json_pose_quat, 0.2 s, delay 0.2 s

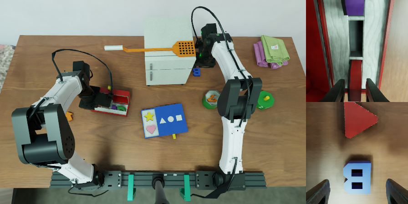R 536 -210 53, 20 1 -98, 2 -100 0, 57. L 329 292 49, 2 0 -100, -99 17 -2, 23. Camera 67 33 794, 34 -1 -94, 0 -100 1
{"right": {"position": [0.536, -0.210, 0.053], "rotation": [0.002, -0.995, -0.011, -0.099], "gripper": 0.057}, "left": {"position": [0.329, 0.292, 0.049], "rotation": [0.005, -0.645, 0.764, -0.006], "gripper": 0.023}}

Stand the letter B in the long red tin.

{"right": {"position": [0.537, -0.209, 0.019], "rotation": [0.002, -0.995, -0.015, -0.095], "gripper": 0.058}, "left": {"position": [0.333, 0.293, 0.082], "rotation": [0.012, -0.648, 0.761, -0.006], "gripper": 0.022}}
